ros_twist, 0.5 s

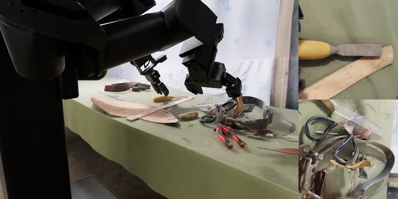R 266 -327 143, 78 23 -58, 28 -96 -1, 82. L 543 166 36, 54 -15 -83, -26 -96 1, 48. Camera -345 -668 285, 66 71 -23, 73 -68 0

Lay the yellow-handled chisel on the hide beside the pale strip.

right_twist: {linear: {x: 0.000, y: 0.000, z: 0.000}, angular: {x: 0.00, y: 0.00, z: 0.00}}
right_gripper: {position: 0.082}
left_twist: {linear: {x: 0.013, y: -0.003, z: -0.034}, angular: {x: 0.00, y: 0.00, z: 0.00}}
left_gripper: {position: 0.007}
